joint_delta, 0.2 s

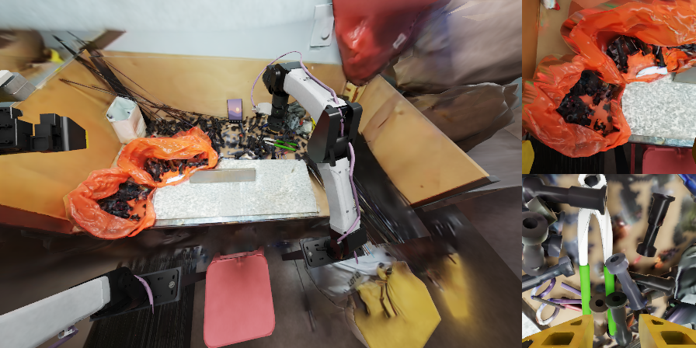R joints 13 142 141 -78 10 -49, 510 -205 111, 22 -12 -97, 85 -46 25, 27. L joints 13 77 96 -83 5 11, 274 342 308, 46 0 -89, 1 -100 0, 94. Camera 8 -6 550, 51 -16 -85, -18 -98 8

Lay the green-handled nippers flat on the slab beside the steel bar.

R503498473507509511494 L500500500500500500501
